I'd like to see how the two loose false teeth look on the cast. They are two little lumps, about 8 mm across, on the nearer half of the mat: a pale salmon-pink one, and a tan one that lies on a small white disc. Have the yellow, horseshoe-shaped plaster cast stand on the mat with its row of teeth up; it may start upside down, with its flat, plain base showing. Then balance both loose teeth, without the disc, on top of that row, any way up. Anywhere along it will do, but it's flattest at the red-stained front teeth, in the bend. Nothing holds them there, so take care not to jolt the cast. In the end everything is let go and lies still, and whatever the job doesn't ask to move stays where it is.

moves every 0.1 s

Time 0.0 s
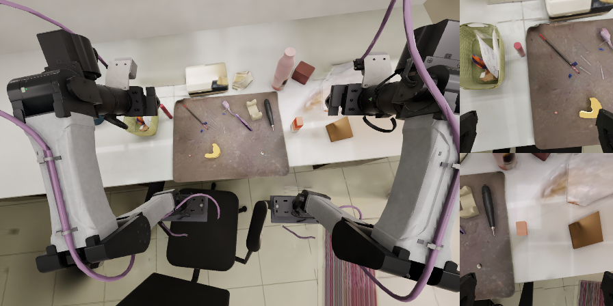C575 R577610313503587549600498496090 L440611317502588547600499498090

L507510497498508502500
L514519495496515505500
L521527492495522507500
L523527491496525508500
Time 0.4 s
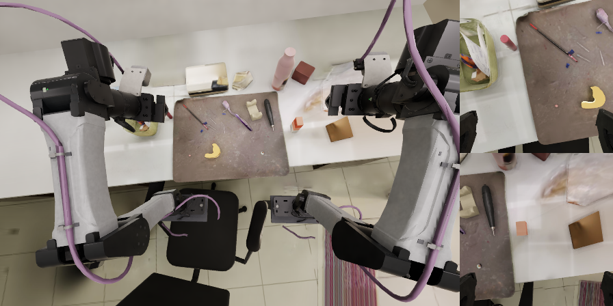C575 R577610313503587549600498496090 L444618315506591540599501483090

L522524491497525508500
L521523492498526508500
L521524493498526508500
L520525492497526509500
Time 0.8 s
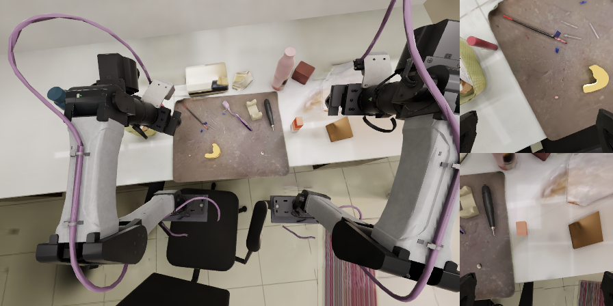C575 R577610313503587549600498496090 L452627313509594533591506458090

L520525492497526509500
L520525492497526508500
L520526492497526508495
L520527492497526508495
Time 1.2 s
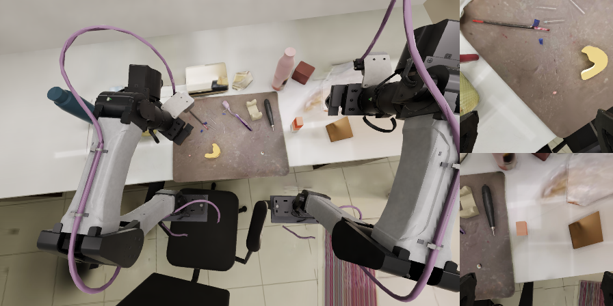C575 R577610313503587549600498496090 L458635310509596527578510438088

L520527492496526508500
L520528492496525508500
L520529492495525508500
L520531492494525509500
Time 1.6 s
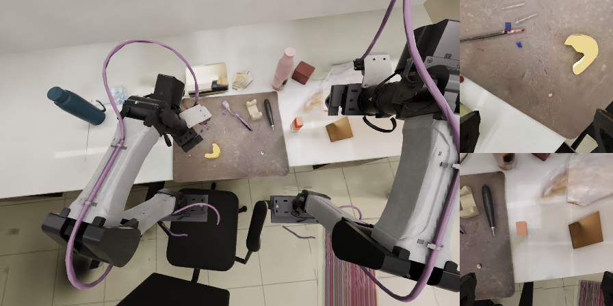C575 R577610313503587549600498496090 L466645307508598519555512417086

L519530492494525509500
L519531491494525509500
L518530491495525508500
L518530490494526508500
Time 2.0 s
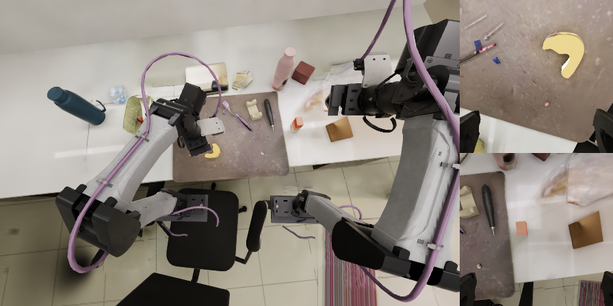C575 R577610313503587549600498496090 L472653305504599512534510406086

L519531490494526508500
L519532490494525508500
L513523492496518506500
L509521493496516506495
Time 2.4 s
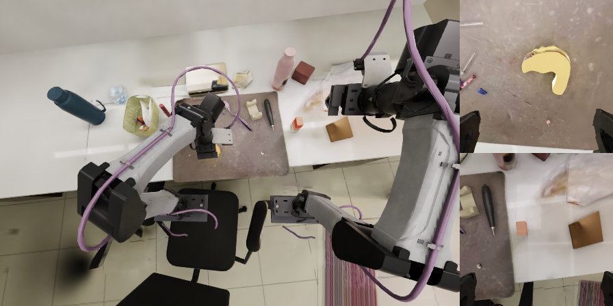C575 R577610313503587549600498496090 L480663303500600507507507400084

L507519494496515505495
L507522492495515506500
L504518492495512505500
L501515493496508504500
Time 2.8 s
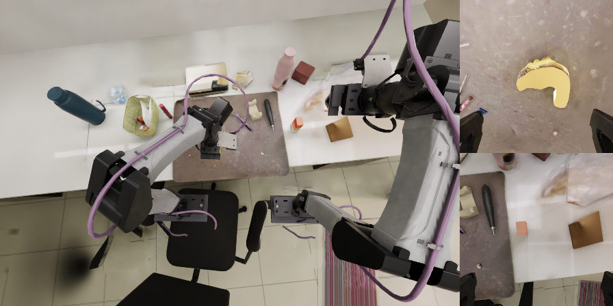C575 R577610313503587549600498496090 L483669303497600505494505400081

L499512494497505503500
L498513493497504503500
L498513492497503503500
L498513492497503502500
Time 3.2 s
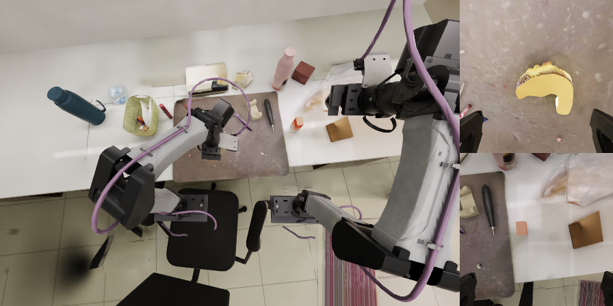C575 R577610313503587549600498496090 L483672303496600505491505401081

L498513492497503502500
L498512493497503502500
L498509493497502503500
L498506493497502502500
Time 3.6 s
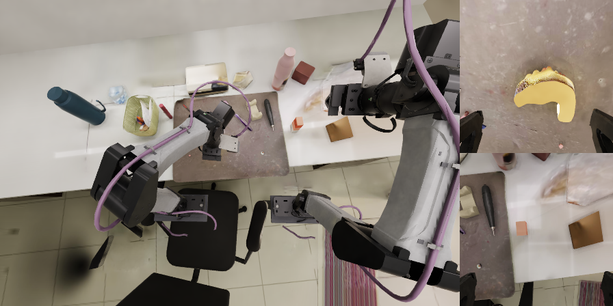C575 R577610313503587549600498496090 L484674303496600506489505401081

L497505492496501502500
L496504492496501502500
L496504491496501503500
L496504492496501503500
L496504492496501503500
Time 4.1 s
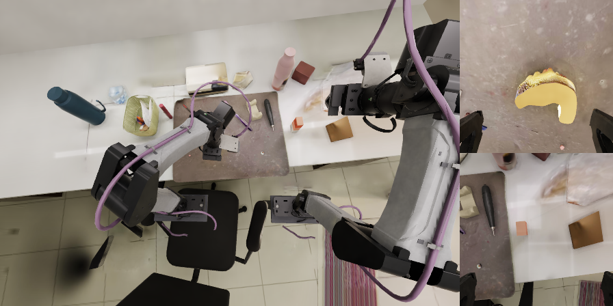C575 R577610313503587549600498496090 L484674303496600506489505401081

L496503492496501502500
L496503492496501502500
L496503492497501502500
L496503492497501502500
L496503492497500502500
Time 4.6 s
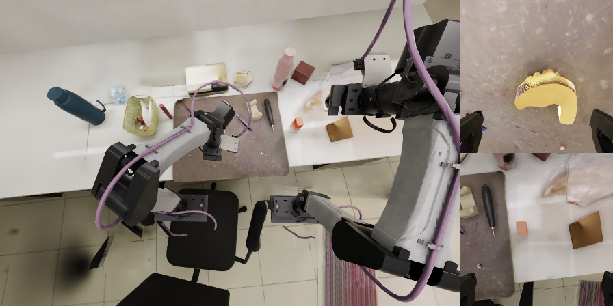C575 R577610313503587549600498496090 L484674303496600506489505401081

L496502492496500502500
L496502491496500503500
L496502491496501503500
L496502491496500503500
L496502491496500502500
L496502492496500502500
L496502492496500502500
L495502492496501503500
L495502492496500503500
L495502492496500503500
L496502491496500502500
L496502492496500502500
L496502492496500502500
L495509492496500503500
L494514492496500503500
L494517492496500503500
L494514492497500502500
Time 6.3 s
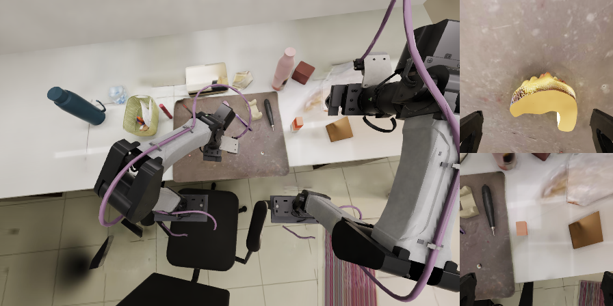C575 R577610313503587549600498496090 L483678302495600505489504401081

L496512494497500502500
L496511495
L496512495497500502500
L495513493497500502500
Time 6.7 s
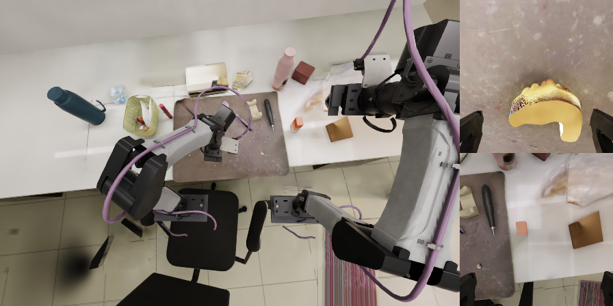C575 R577610313503587549600498496090 L484680303496600505489505401081

L494513493497500502500
L494510493497500502500
L495507494497501502500
L496505493497501502500
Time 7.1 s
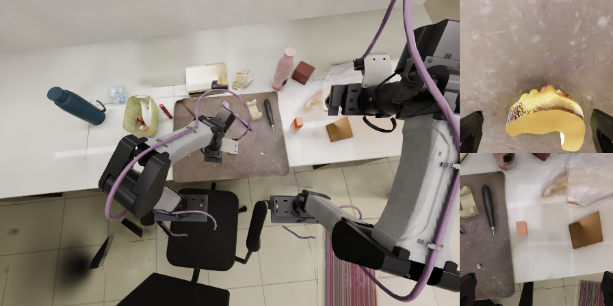C575 R577610313503587549600498496090 L484682303496600506488505401081

L495504493496501502500
L495504492496500502500
L494504491496500503500
L494504492496500503500
L494504491496500503500
L494504491496500502500
L494504491496500502500
L494503492496500502500
L494503492496500503500
L494503492496500503500
L494503492496500503500
L495503492496500502500
L495503492496500502500
L495502492496500502500
L495502492497500502500
L495502492497500502500
L495502492497500502500
L495502493497500502500
L495502493497500502500
L495501493497500502500
L496501494497500502500
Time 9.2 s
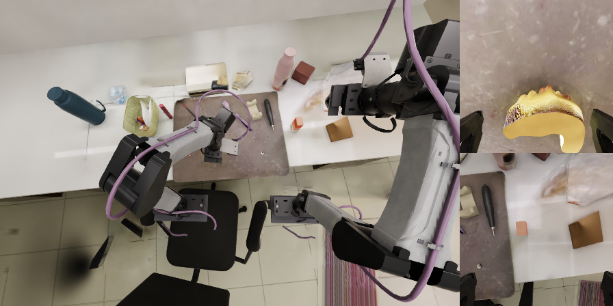C575 R577610313503587549600498496090 L484683302496600505488505401081

L496501494497500502500
L496501494497500502500
L496501495497500502500
L497501495
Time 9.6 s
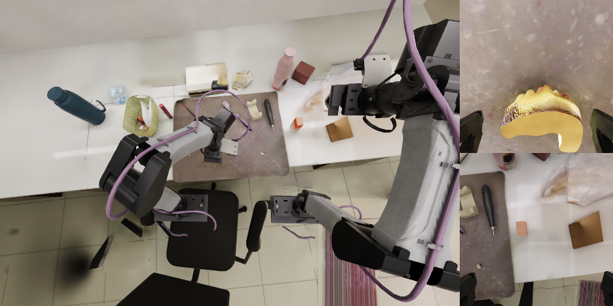C575 R577610313503587549600498496090 L483683302495600504488504401081

L497501495
L497501496
L497501496
L497501496498500501495
L497501496498500501495
L497501496498500501490
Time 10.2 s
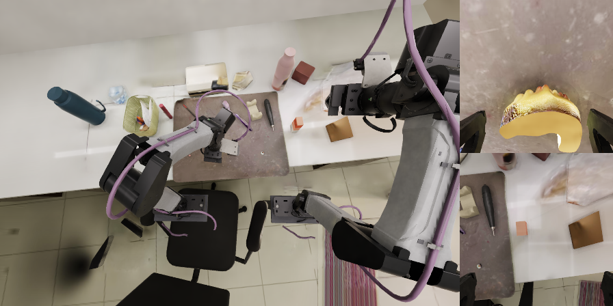C575 R577610313503587549600498496090 L483683302495600504488504401075

L497501496498500501490
L497501496498500501490
L498501497498500501490
L498501498499500501490
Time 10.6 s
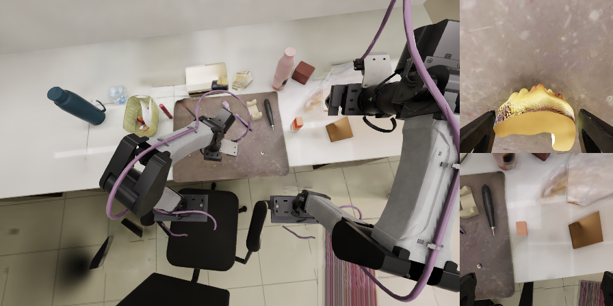C575 R577610313503587549600498496090 L483683301494600503488502401061

L499501499499500501490
L499501499499500501495
L499501499499500500495
R489509500503493503495 L500489500499500500495
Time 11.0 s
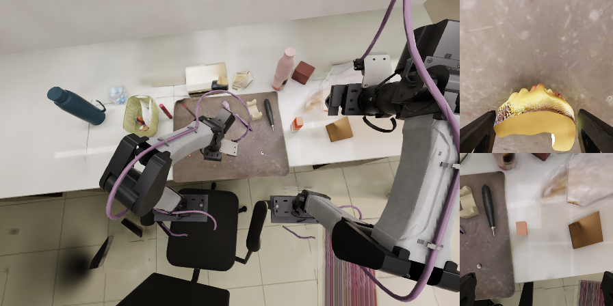C575 R577610313503587549600498496090 L483683301494600503488502401061

R478518499507486505495 L502478500499500500505
R468524498510480508491 L506473503499500492500
R463520501514477509494 L511471507500499483500
R462515506517475509491 L516474509500499475500
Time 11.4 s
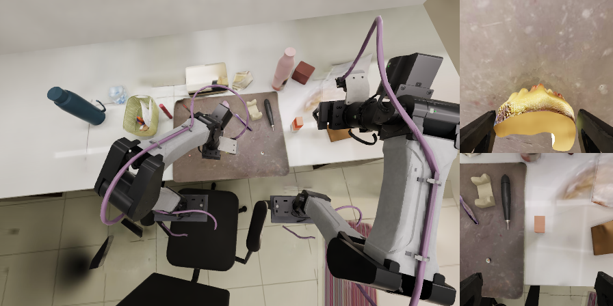C575 R570620310489585552599506511080 L483678302500600501489501401061

R461516508517474509494 L521476510499499472500
R459516508517473510491 L526479509499501470500
R458515507518473510494 L529478510499501468500
R458514507518473510491 L531476512500502466500
